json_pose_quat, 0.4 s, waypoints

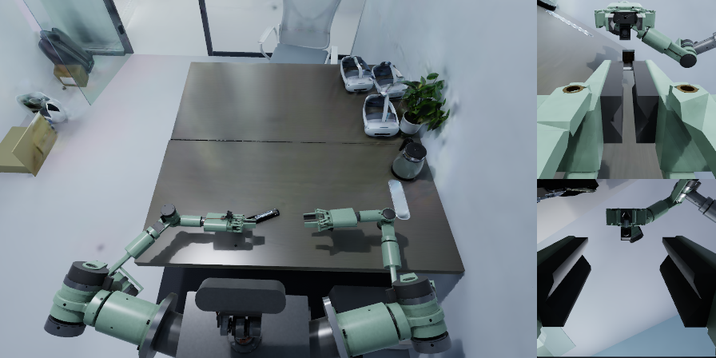R 428 -193 138, -7 99 -10, -87 -1 50, 43. L 414 31 116, 0 -100 0, -87 0 50, 6. Camera -124 -50 1249, 56 2 -83, 4 -100 1
{"right": {"position": [0.428, -0.193, 0.138], "rotation": [0.316, -0.393, 0.629, 0.592], "gripper": 0.043}, "left": {"position": [0.414, 0.031, 0.116], "rotation": [0.613, 0.611, -0.354, 0.353], "gripper": 0.006}}

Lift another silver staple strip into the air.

{"right": {"position": [0.432, -0.157, 0.135], "rotation": [0.316, -0.395, 0.629, 0.591], "gripper": 0.044}, "left": {"position": [0.414, 0.032, 0.115], "rotation": [0.613, 0.612, -0.352, 0.354], "gripper": 0.002}}
